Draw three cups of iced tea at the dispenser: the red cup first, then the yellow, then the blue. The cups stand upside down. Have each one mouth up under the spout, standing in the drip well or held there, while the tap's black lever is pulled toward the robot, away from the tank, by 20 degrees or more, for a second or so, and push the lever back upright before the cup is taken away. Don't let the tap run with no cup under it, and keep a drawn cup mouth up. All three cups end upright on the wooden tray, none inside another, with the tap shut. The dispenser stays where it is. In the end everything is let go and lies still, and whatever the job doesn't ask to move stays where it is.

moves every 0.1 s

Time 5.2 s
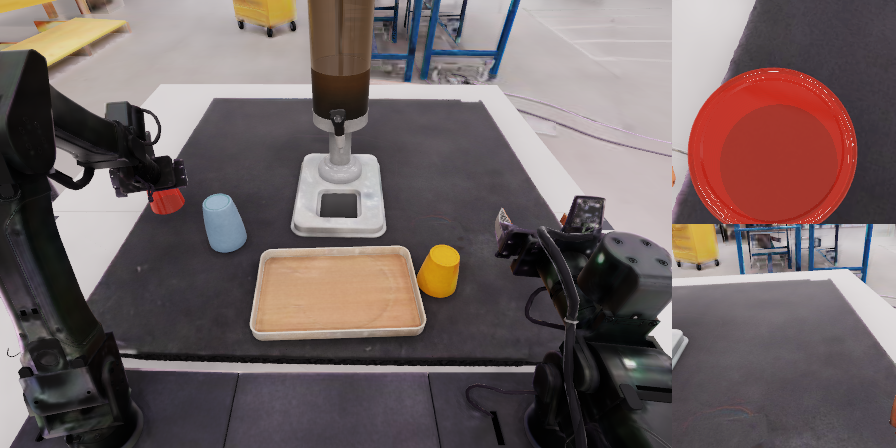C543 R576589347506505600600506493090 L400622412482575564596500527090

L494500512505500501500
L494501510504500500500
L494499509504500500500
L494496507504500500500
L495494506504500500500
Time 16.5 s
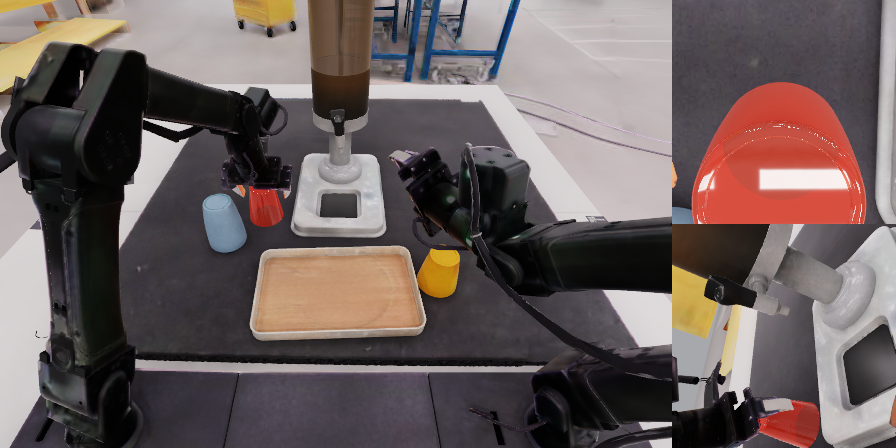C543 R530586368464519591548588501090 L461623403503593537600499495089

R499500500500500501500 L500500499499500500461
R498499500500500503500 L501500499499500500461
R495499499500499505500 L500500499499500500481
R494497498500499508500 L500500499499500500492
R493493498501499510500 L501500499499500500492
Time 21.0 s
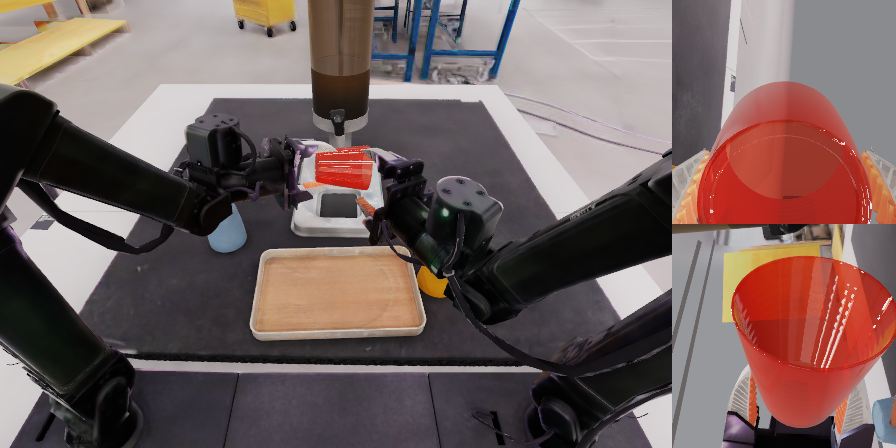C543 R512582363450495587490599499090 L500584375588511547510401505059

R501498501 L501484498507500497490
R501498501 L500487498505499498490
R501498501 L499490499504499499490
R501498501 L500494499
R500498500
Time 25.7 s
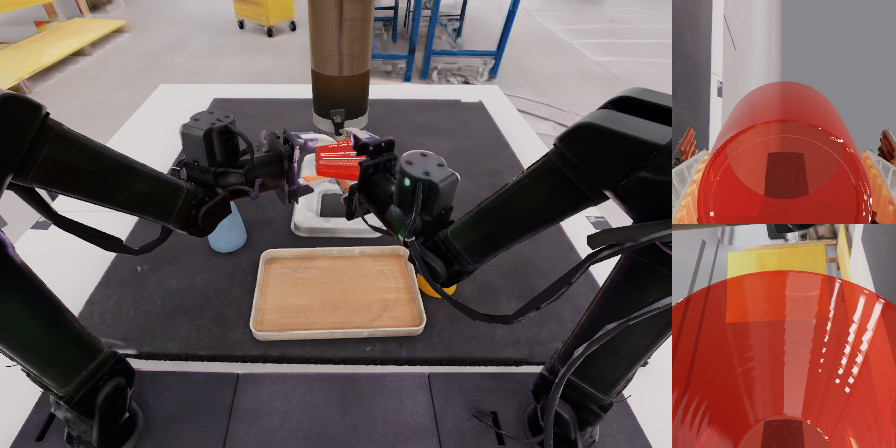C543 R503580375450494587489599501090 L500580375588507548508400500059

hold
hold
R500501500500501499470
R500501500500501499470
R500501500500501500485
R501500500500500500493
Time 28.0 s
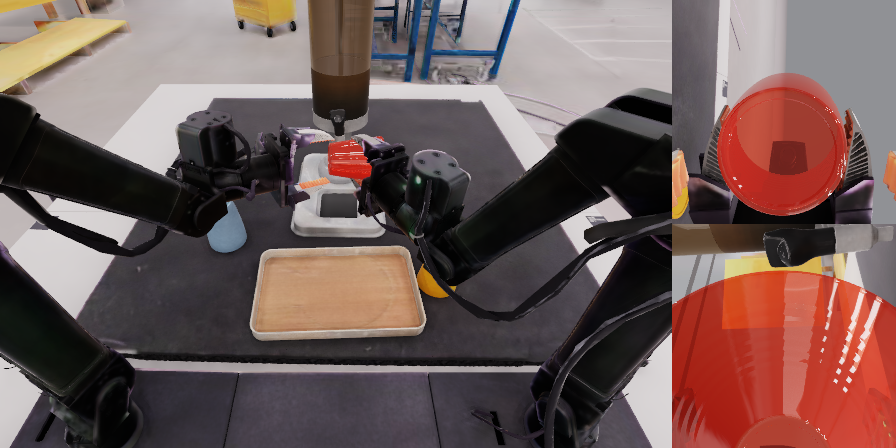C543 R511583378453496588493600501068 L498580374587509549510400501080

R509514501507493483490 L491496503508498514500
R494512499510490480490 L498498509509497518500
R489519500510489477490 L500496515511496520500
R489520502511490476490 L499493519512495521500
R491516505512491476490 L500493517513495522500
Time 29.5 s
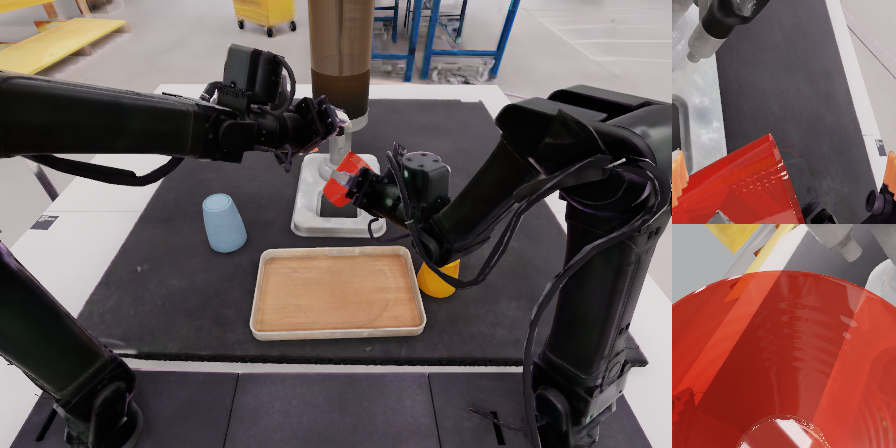C543 R506601387437513576564565542068 L500577389559543568572434478080

R494525506507493472490 L498501521511493524500
R495525506506493472490 L498501520511494524500
R494524506506493472490 L497501521510494525500
R495524505506493472490 L497500521510493524500
R495525505506493472490 L497498521511493524500
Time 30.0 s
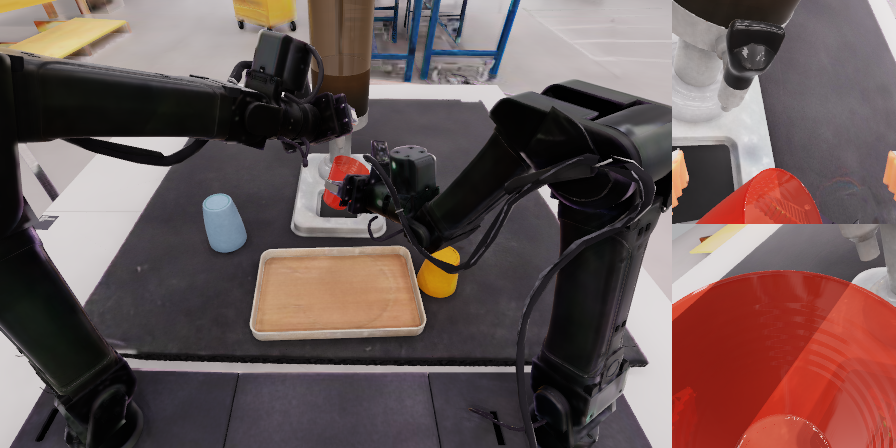C543 R504605390437523574576536554068 L501577396544547576588458476080

R496525506506494472490 L497499520511493524500
R496525506506494472490 L497499520511493524500
R496524506506495472490 L497498520511493524500
R497524507504497479490 L497498517509494521500
R499523508501498485490 L496497514507495517500
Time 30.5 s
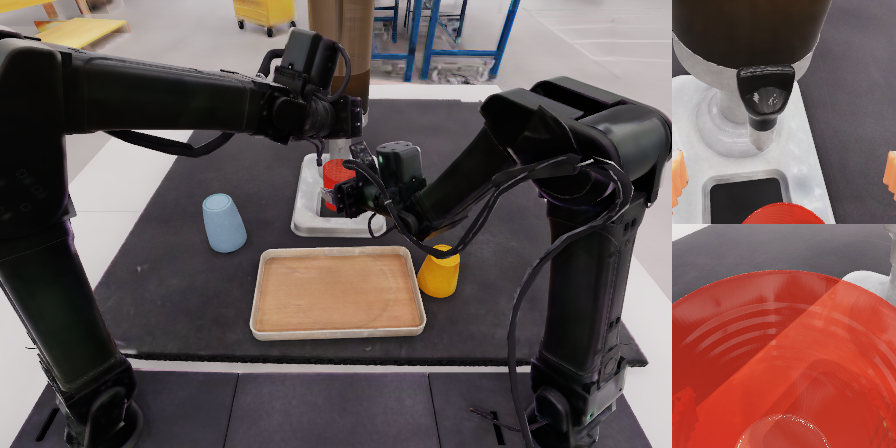C543 R502609394439532573578509562068 L502577401529547583596481477080

R501522508499499490490 L496498511505495513500
R502518507498500493490 L497498509504496510500
R502514507498501495490 L499499508504497509500
R502513507498501496490 L500500507503497508500
R502513507497501497490 L500499507503497507500
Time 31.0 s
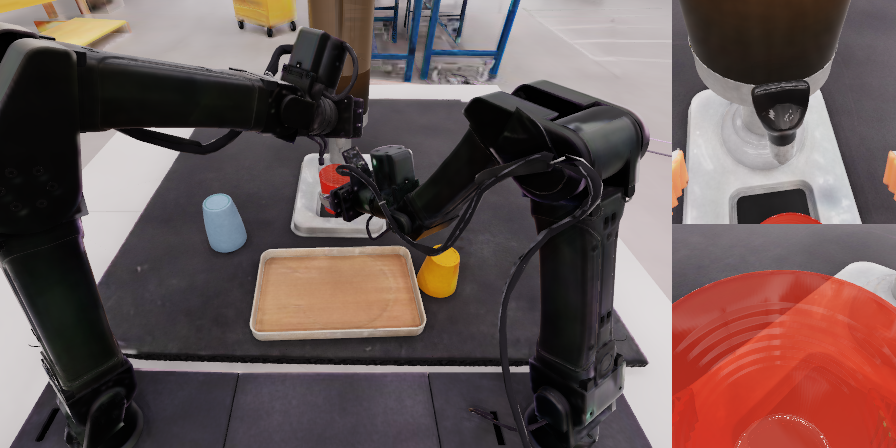C543 R501614396440535572577502564068 L501576403522546586598493479080

R502514508497501497490 L501499507503497507500
R503511506497501498490 L501499506503498506500
R505510504497502498490 L501499505502498505500
R505508502497502498490 L501500505502498504500
R505507501497502498490 L501499505502498503500
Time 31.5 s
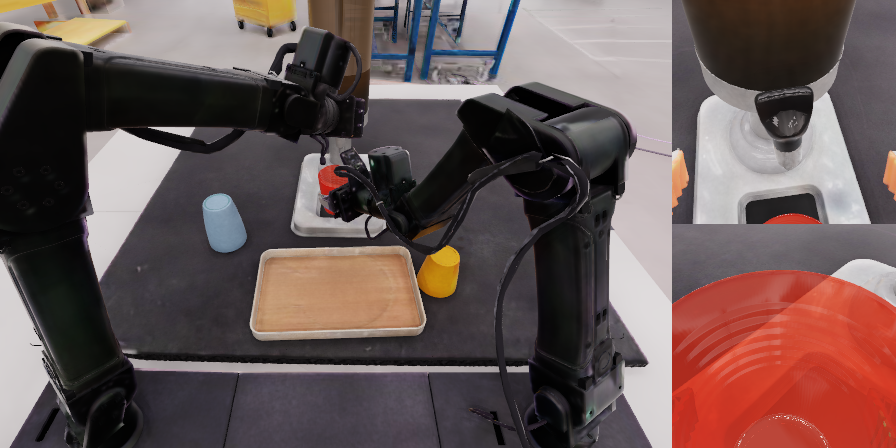C543 R500615398440535572577501564068 L500576404519546587598497480080

R505507501497502499490 L501500504502499503500
R505507502497502499490 L501500503
R504507502497502499490 L501498502
R504506501497501499490 L501497502
R502504501 L501497501
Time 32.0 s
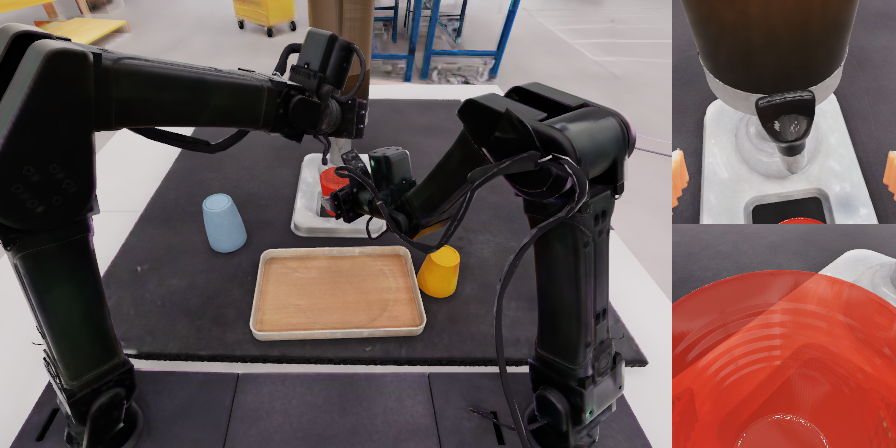C543 R501616398441537572577501563068 L501576405517545587598500481080

hold
hold
hold
hold
hold
R500501511 L502504511500500499470
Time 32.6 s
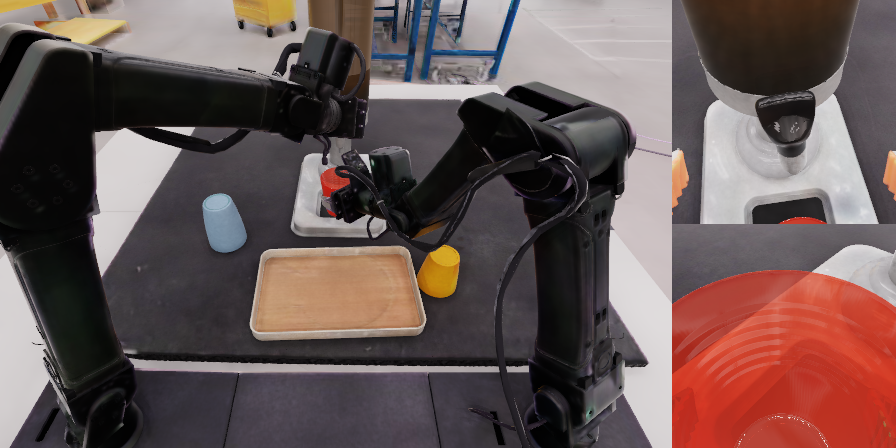C543 R501617398441538571578501563068 L501576405517545588598500481072

R501502520 L504508519500500499470
R502502525 L504511524500500499485
R502503515 L502509517
R499503509 L499505516
R496503506499497500490 L499501516
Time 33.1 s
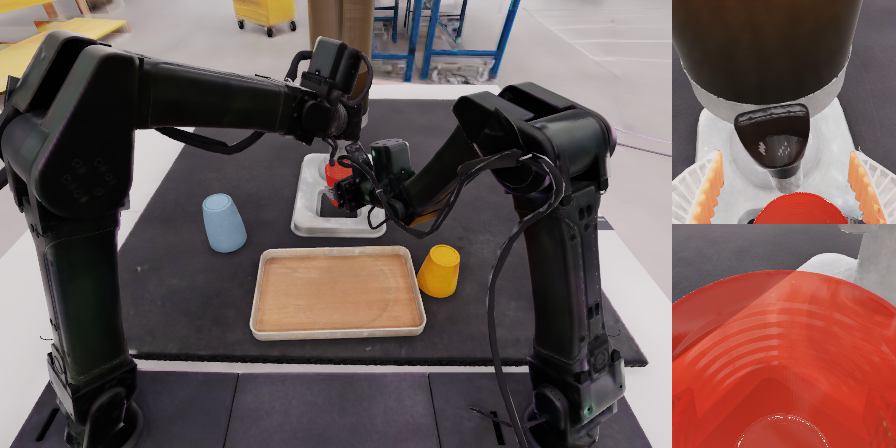C543 R504617407444538574580501560068 L503581410516546587598501482050

R495503507500496500490 L501501517
R497503507500497500490 L500504515
R498503506500496500490 L500505512
R497502505500496499490 L500505511
R496501505500496499490 L500503512
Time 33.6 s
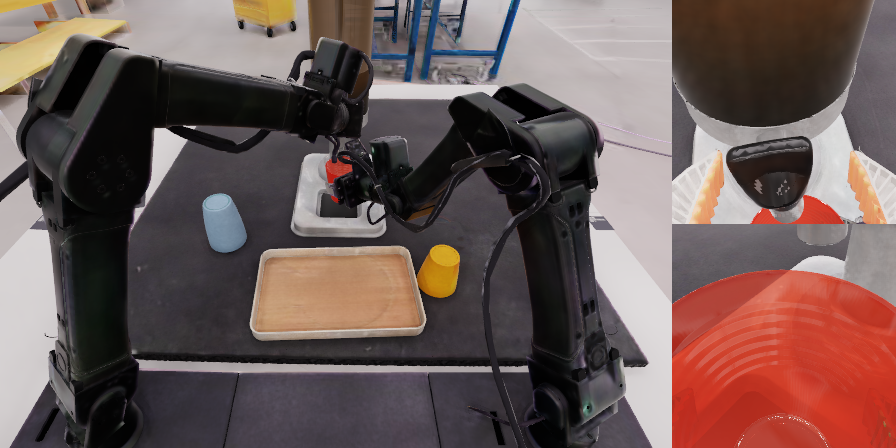C543 R504618412445538574581502559068 L504582415516545588598501482050

R496501505500496500490 L500503512
R496502502500496500490 L499503510
R496503499500496500490 L499502507
R496502496500496499490 L499501505
R495501496500496500490 L499500504
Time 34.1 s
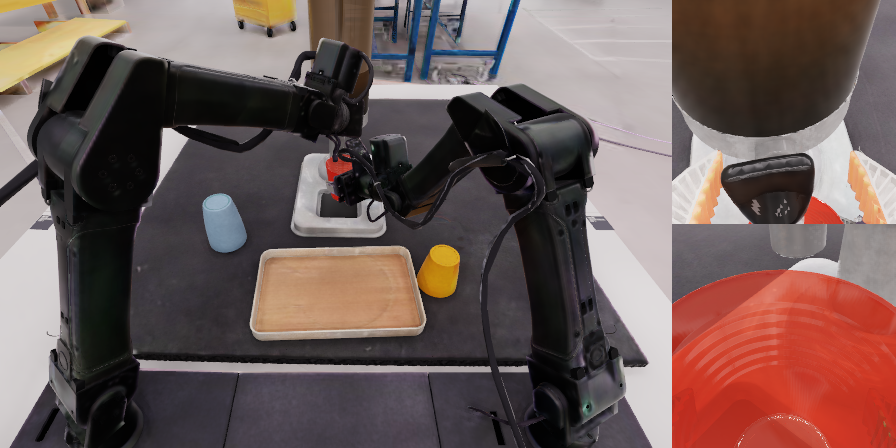C543 R504619413445538574581502559068 L504582416516545588598501482050

R495500496500496500490 L499501504
R495500496500496500490 L498501504
R496500497500496500490 L499501504
R497500497 L499501503
R498500498
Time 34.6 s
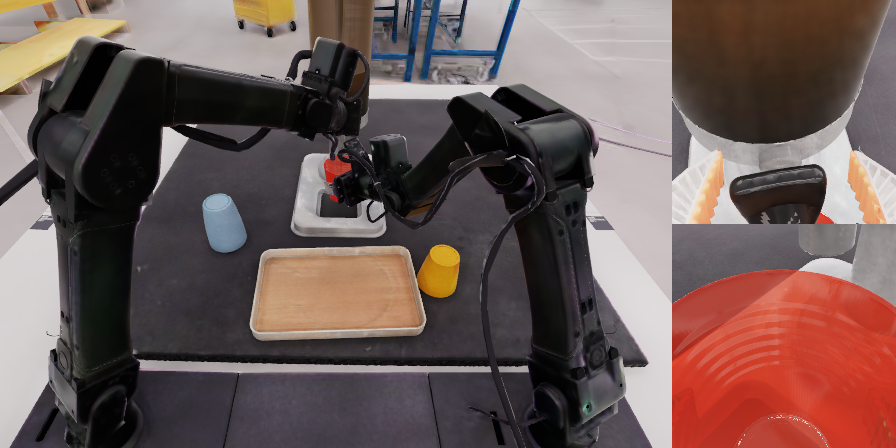C543 R503619412442538572579502562068 L504582418517545588598499481050

hold
hold
hold
hold
L500500499500500500495
L500500499500499500495
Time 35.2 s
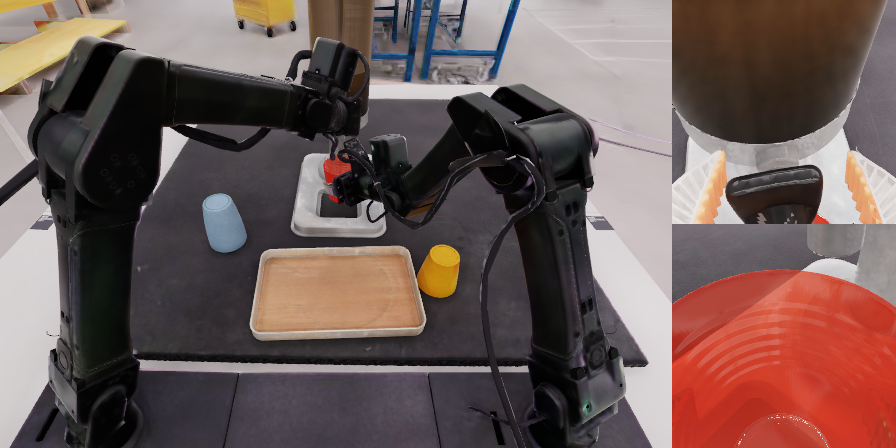C543 R503619412442538572578502562068 L504582418518545587598499480048

L500500499500500500495
L500500500500500500495
L500500499500500500495
L500500499500499500495
L500500500500499500495
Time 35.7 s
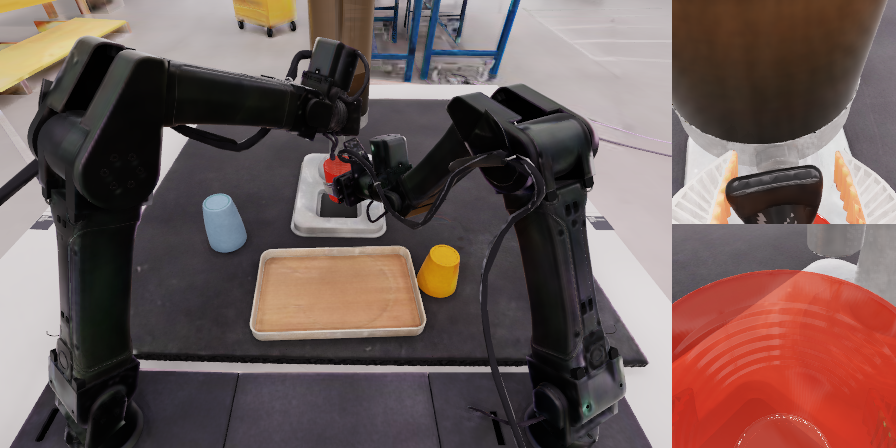C543 R503619412442538572578502562068 L504582418518545587598499480038

L500500500500500500495
L499500500500499500495
L500500500500500500495
L500500499500500500495
L500500500500500500495
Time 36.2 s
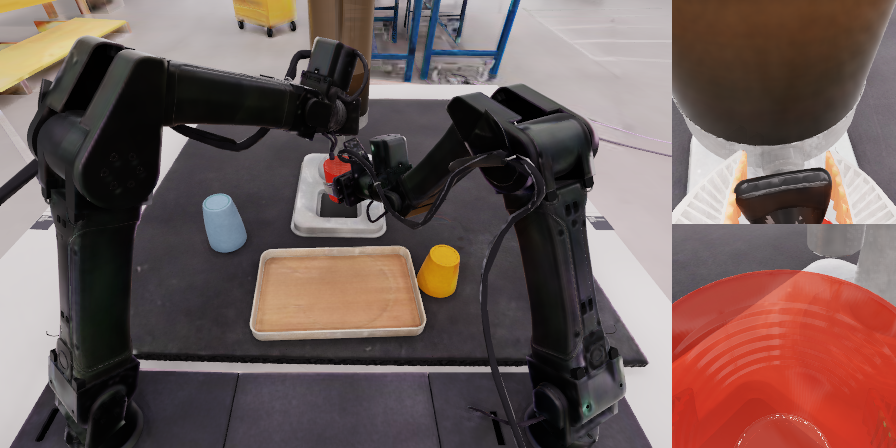C543 R503619412442538572578502562068 L503582418517545588598499481032

L500500500500500500495
L500500500500500500495
L500500500500500500508
hold
hold
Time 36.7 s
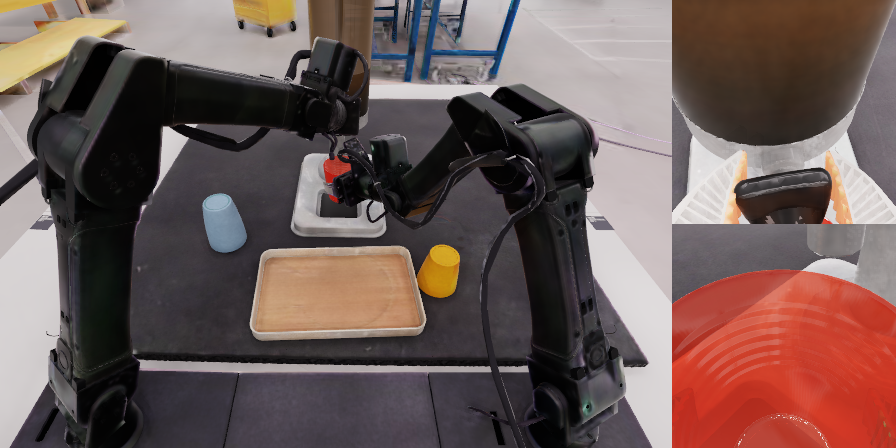C543 R503619412442538572578502562068 L503582418517545588598499481032

hold
L500501497
L500501495500500502500
L499502492501500503500
L499503489501500505500
L499503487501500505500
L499504485500500506500
L499506482500500507500
L498507480499500508500
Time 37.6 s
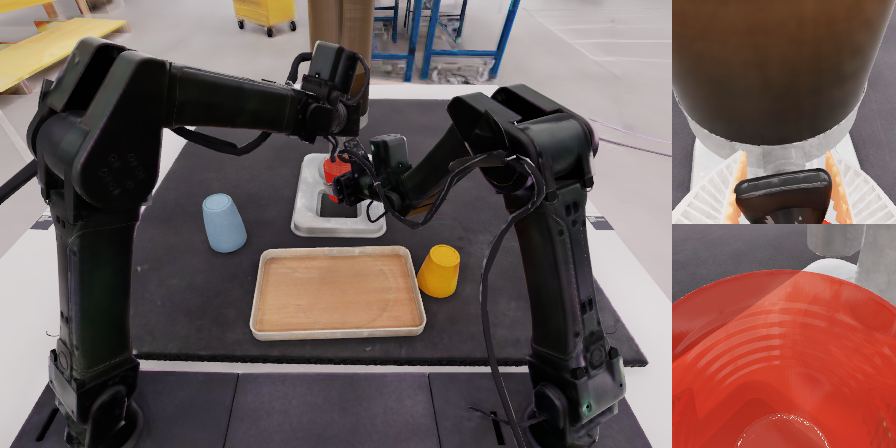C543 R503619412442538572578502562068 L503582417515542589598501483032

L498508479499501509500
L499508480498501508500
L499508482497502508500
L499508482496502508500
L499508483496503508500
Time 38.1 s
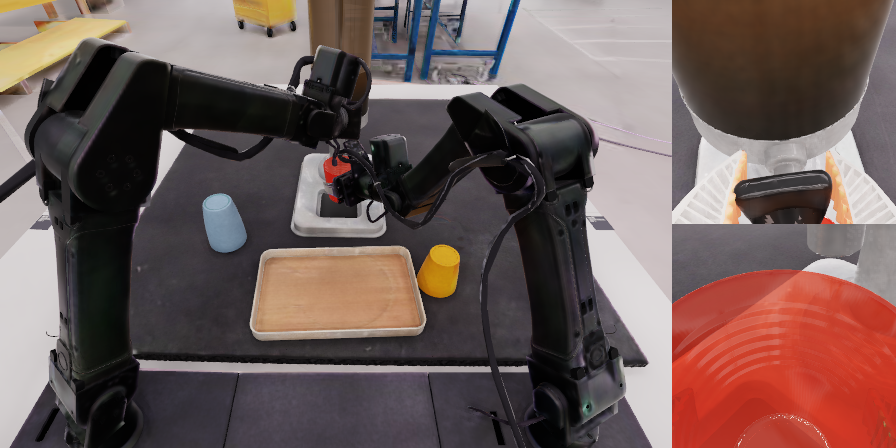C543 R503619412442538572578502562068 L503582417514541590599502484032

L499508483496503507500
L499508483496503507500
L499507485496502507500
L499505490496502505500
L499504494497501503500
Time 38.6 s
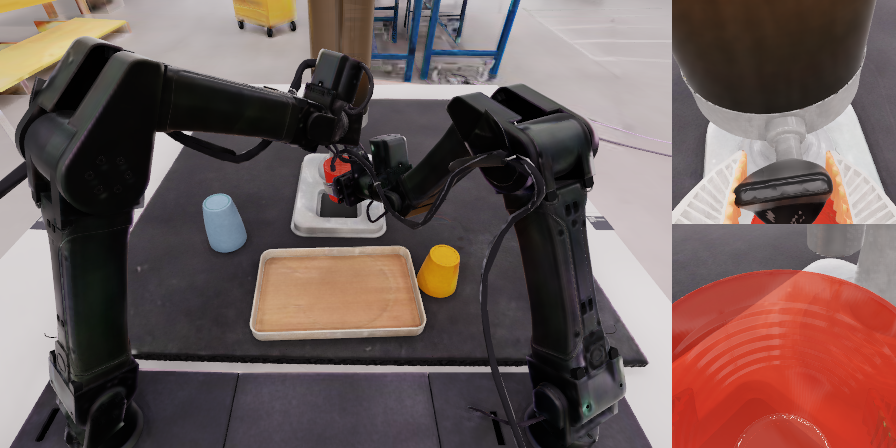C543 R503619412442538572578502562068 L503584413513543589598507483032

L500503496
L500501498
hold
hold
hold
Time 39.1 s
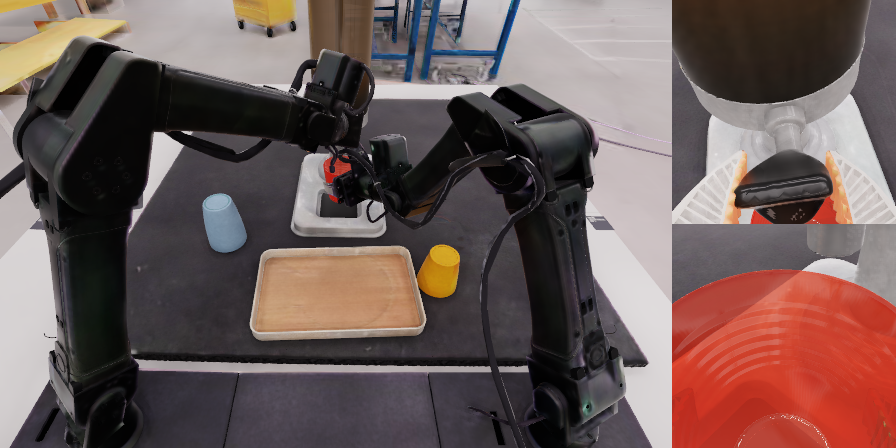C543 R503619412442538572578502562068 L503584412512545589598508482032

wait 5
L500499502
L500497505500500497500
L500495508500500496500
L500494512499500494500
L500493515499500493500
L501492517500500492500
L503492519502499491500
